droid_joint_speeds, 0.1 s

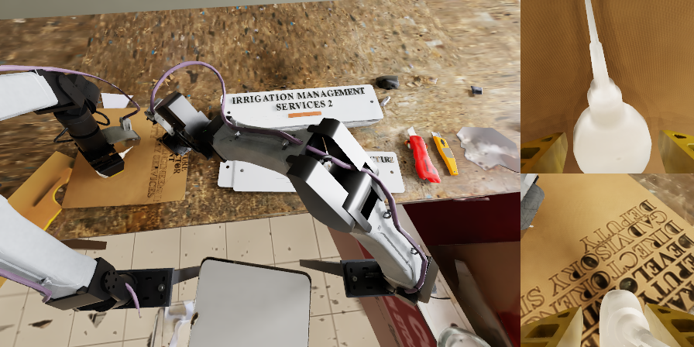R joints 54 144 112 -7 -1 -1, 384 224 53, 44 64 -63, 83 -57 0, 39. L joints 11 116 78 -61 -13 57, 316 409 27, -19 19 -96, -73 -69 1, 62. Camera 60 -2 557, 37 -2 -93, -4 -100 1

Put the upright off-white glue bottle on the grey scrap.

[-0.01, 0.01, 0.01, -0.01, -0.03, -0.01, 0.70, 0.01, -0.03, -0.01, 0.02, 0.00, 0.01, 0.36]
